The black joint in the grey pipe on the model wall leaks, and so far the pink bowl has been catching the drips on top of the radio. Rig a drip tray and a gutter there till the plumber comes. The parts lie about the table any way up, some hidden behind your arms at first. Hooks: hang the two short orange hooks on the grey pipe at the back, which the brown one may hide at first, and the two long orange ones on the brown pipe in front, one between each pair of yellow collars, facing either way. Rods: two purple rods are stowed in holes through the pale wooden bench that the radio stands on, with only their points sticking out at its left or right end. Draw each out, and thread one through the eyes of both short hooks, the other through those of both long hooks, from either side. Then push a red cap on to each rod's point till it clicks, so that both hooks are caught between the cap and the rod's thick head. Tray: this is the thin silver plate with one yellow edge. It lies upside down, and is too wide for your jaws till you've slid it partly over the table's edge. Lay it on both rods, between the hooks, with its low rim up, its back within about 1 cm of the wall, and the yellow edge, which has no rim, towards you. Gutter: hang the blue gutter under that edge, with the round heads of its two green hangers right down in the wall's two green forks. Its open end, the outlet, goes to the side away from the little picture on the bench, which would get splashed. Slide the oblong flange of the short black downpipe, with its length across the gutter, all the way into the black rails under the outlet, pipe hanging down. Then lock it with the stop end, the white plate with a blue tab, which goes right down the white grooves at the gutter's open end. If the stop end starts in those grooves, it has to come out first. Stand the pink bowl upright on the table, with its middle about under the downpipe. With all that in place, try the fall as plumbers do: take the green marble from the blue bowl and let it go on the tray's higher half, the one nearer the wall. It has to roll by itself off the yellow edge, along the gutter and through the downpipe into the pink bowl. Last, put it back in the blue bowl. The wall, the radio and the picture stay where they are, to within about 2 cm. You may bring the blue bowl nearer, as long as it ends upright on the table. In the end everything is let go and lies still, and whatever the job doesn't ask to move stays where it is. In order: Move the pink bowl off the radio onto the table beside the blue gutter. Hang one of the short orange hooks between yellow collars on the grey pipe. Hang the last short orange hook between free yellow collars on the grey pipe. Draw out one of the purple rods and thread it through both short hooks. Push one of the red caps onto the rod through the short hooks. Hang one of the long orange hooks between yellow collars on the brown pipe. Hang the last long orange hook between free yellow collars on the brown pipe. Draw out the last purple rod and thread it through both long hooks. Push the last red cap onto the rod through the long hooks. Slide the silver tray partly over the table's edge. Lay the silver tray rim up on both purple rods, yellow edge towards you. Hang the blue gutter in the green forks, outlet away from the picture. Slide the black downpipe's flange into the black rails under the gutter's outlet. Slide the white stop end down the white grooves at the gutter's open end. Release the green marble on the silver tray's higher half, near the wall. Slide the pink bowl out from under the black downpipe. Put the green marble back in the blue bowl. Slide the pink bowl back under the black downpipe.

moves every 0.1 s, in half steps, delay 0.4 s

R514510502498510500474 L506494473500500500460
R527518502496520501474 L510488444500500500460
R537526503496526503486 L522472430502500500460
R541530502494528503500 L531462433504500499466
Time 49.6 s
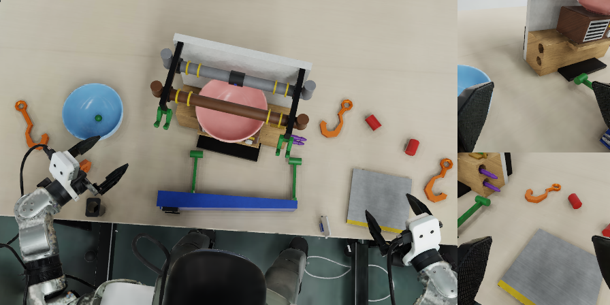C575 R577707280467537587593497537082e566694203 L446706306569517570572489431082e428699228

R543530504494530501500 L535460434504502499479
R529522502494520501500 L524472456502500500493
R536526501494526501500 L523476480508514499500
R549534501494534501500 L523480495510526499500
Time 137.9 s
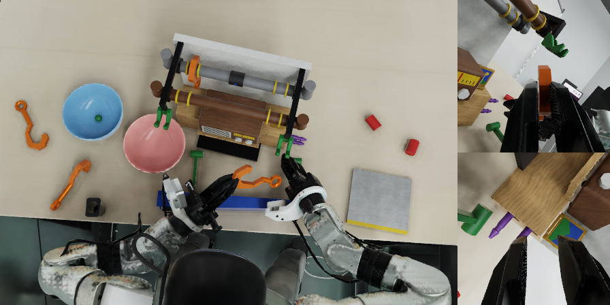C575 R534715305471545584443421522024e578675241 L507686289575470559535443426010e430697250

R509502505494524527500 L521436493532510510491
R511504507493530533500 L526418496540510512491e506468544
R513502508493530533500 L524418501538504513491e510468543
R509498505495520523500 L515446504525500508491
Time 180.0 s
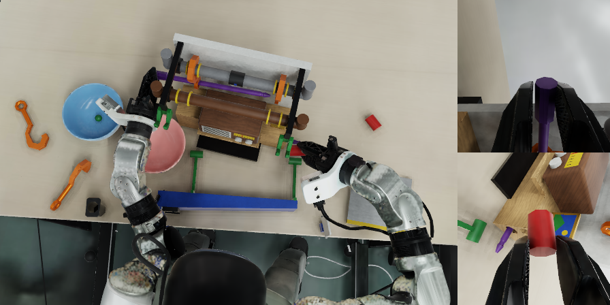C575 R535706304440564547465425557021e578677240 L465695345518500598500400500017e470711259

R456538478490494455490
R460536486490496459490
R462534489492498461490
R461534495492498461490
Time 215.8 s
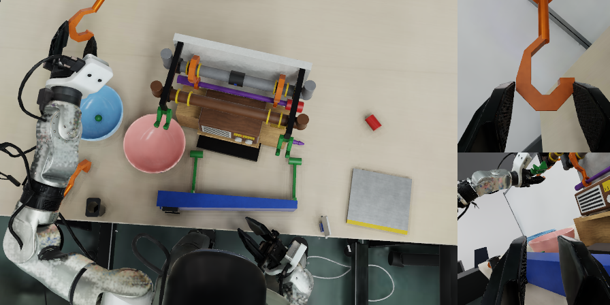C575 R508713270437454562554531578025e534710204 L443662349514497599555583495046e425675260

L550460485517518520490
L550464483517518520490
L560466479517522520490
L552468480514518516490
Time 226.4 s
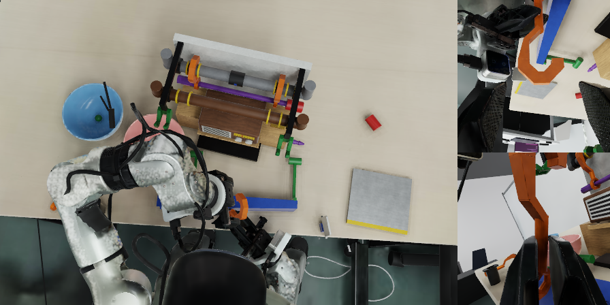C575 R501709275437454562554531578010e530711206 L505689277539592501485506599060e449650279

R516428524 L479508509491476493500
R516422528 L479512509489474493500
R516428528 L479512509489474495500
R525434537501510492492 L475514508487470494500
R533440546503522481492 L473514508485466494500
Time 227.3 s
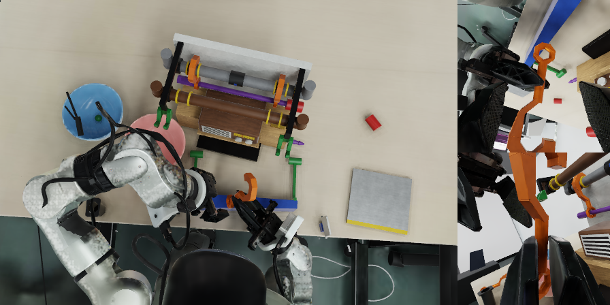C575 R506691284437456565559528576010e537711208 L497692280545589502458519589060e439653274

R540474553504532469492 L474512504477462491495
R537488547502530473492 L474510504477462491500
R532496540503526477492 L474510502477462493500
R529502532501520482492 L474508502477464493500
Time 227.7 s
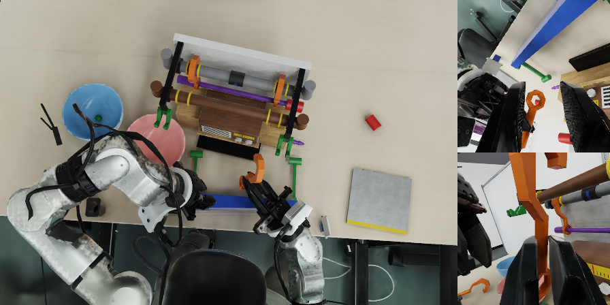C575 R510684291441463572572516568010e540713213 L493693281547588502444529577025e433655269

R524502529502518484492 L474508504477464493500
R517502518501512490492 L474508504475462492500
R511500508501506496492 L475506506475460492500
R507498505 L475506506475462492500
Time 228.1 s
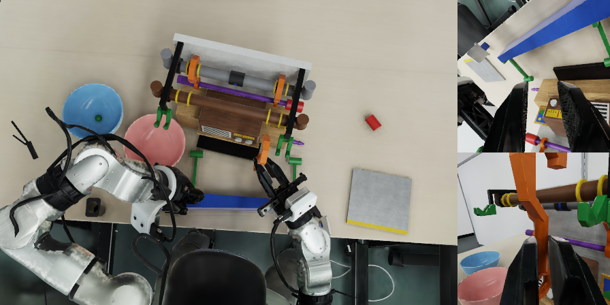C575 R515683298447469579582504557010e543714218 L488695282551586502429541557024e428656263

R507496503 L475506508475462492500
R504494501 L473506508475462492500
R504494501 L471506508475460494500
R502494502 L471506508475460494500
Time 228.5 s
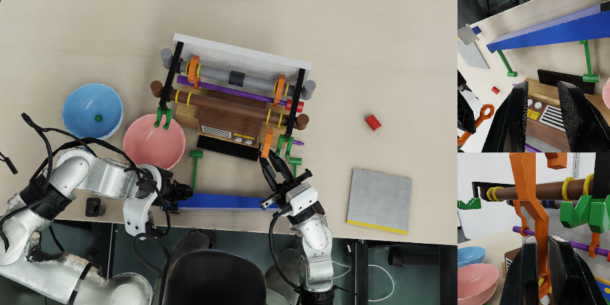C575 R517684300449472581585501553010e544714220 L483696283554584502420551533024e425656258

R502496500 L471506510475460492500
L469506510477460491500
L467506511477460491500
L467508511477460493500
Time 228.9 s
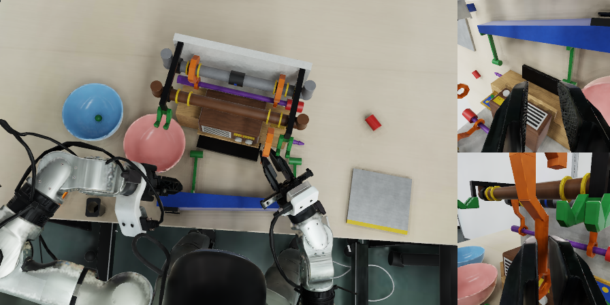C575 R517684301449472581585501553010e544714220 L477697285557582504418557505024e423656253

L467508511477460493500
L465508509477460493500
L463510509477460493500
L463510509477460493500
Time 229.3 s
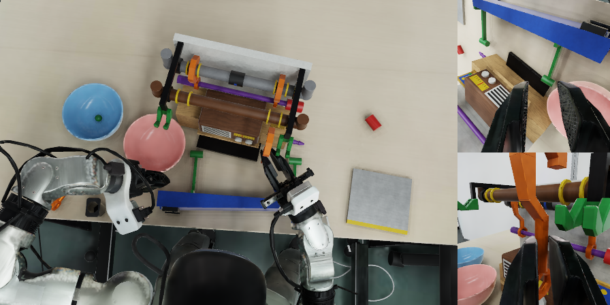C575 R517684301450471581585500553010e544714220 L472698287559580507422559478024e422656248

Re510498501 L461512510477458493500
Re512498500 L459512510477458493500
L459514508479458493500
L457514508479458495500
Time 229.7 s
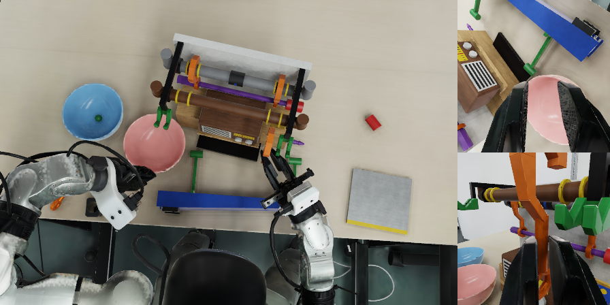C575 R517684300450471581585500553010e544714220 L465699289560580512433557452024e422655245

L456514506479458495500
L456516504479458495500
L454518503479456495500
L454518503479456495500
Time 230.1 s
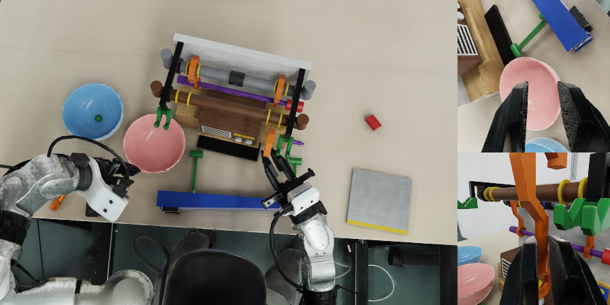C575 R517684300450471582585499552010e545713220 L458701291559579517450552431024e421655242

L452520503479458495500
L451520499479458495500
L451522499479456495500
L451522495479456495500
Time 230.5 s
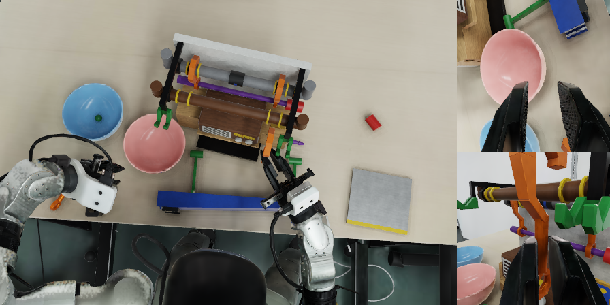C575 R517684300450472582585500553010e545713220 L450704293556580523471544415024e422654240

L451524495481456495500
L449524493481456495500e504488499
L450524493481454493500e505488503
L453518497487456492500
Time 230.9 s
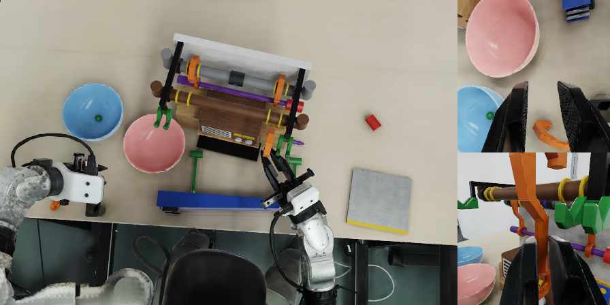C575 R517684300450472582585500553010e545713220 L442707293552581527495534406024e422653239

L456512502491456493500
L450522493487456494500
L448526487485454492500
L449528485485454492500
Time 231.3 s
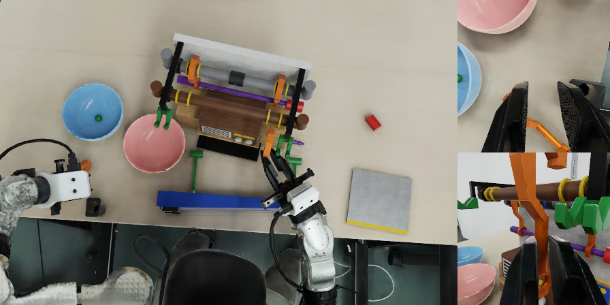C575 R517684300450472582585500553010e545713220 L433712291547583530521523405024e422652239

L451530483484454490500
L453532481484454490500
L455530482487456492500
Re510498501 L467524484491468495500
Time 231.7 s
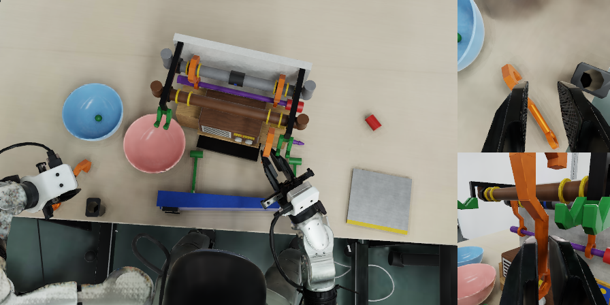C575 R517684300450472581585500553010e545713220 L425715291542583536546515412024e422652239

Re510498501 L471520484491474495500
L475518483493476495500
L476518485493478495500
L478516485493480497500
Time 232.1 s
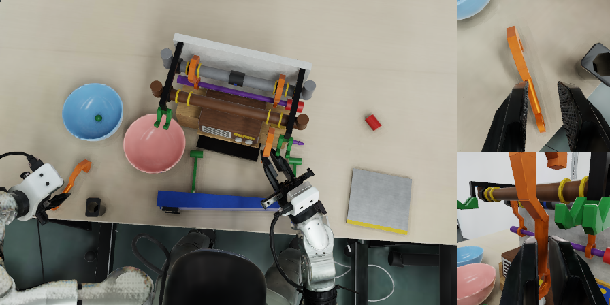C575 R517684301450472582585500552010e546713220 L419720289537584540566507425024e422653240

L480514487493484497500
L482514484493484497500
L482514484493484497500
L482514484493484497500
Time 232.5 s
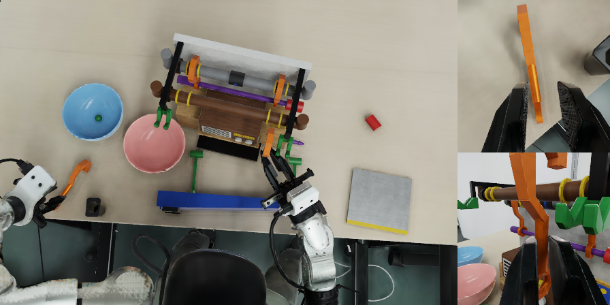C575 R517684300449472581585500553010e546713220 L416722288535583543575503433024e422654240

L484510488496488499500
L488508488496494501500
L492506489
L495506491
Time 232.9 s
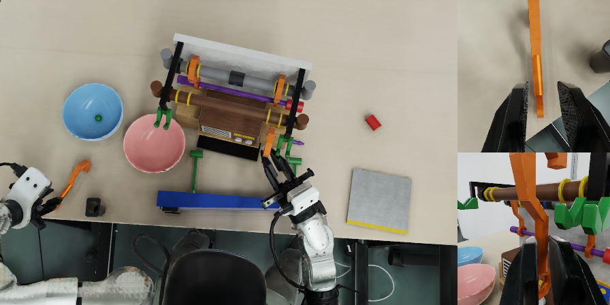C575 R517684300450471582585500553010e547713220 L413723287534583544580500440024e421654241

L495504491
L495504491
L497502492
L497502494
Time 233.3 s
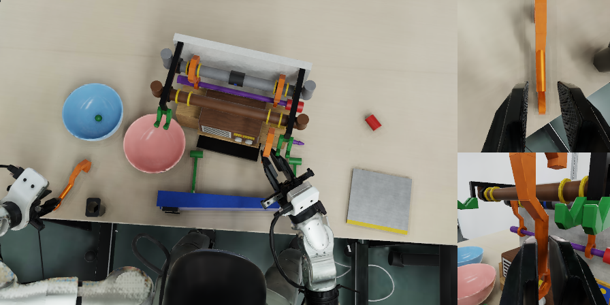C575 R517684300450472582585500553010e547713220 L413724287533583545581500441024e421655241

L497502496
hold
hold
hold
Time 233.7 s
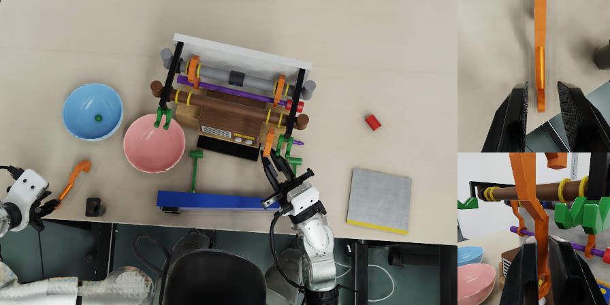C575 R517684300450472582585500553010e547713220 L412724286532584544581499442024e421655241

hold
R504500516
R508498531
R514500542
R517504546
R513506533
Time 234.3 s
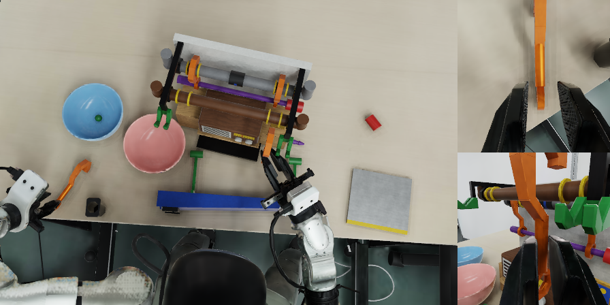C575 R517684301449471581585500553010e547713222 L412725286532584544581499442024e421655241

R512506527
R512506525
R510504525
R509508519
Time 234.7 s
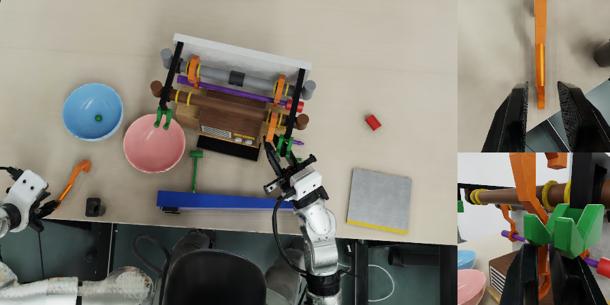C575 R519683308450471581585500553010e548713228 L412725286532584544581499442024e421655241

R508510513
R508512511
R505508507
R503508506
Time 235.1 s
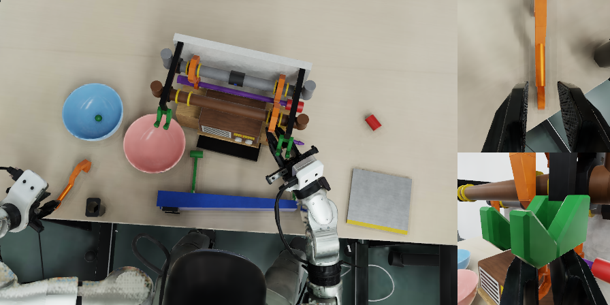C575 R520684312450472582585500553010e548713231 L412725286532584544581499442024e421655241

R502510502
R502510502
R500506502
hold
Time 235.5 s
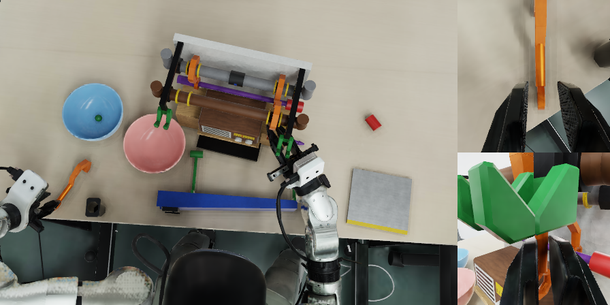C575 R520686313450471581585501553010e547713231 L412725286532584544581499442024e421655241

R500502502502502498514
R500500500502502498512
R500500500500502498509
hold
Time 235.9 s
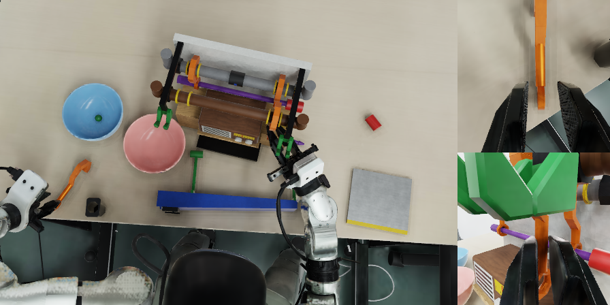C575 R520687313449471581585501553010e547713231 L412725286532584544581499442024e421655241

hold
hold
hold
hold
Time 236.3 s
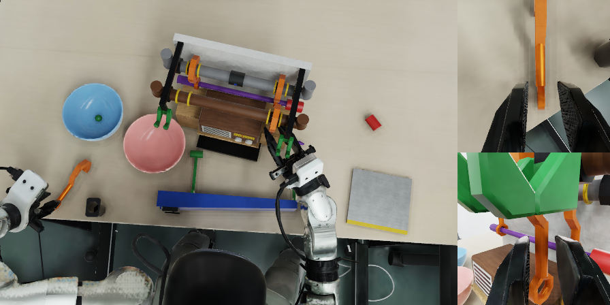C575 R520687313450471582585500553021e547713231 L412725286532584544581499442024e421655241

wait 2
L505512507
L510522515
L510522513500498498500
L506518511
L503516510
L504516512
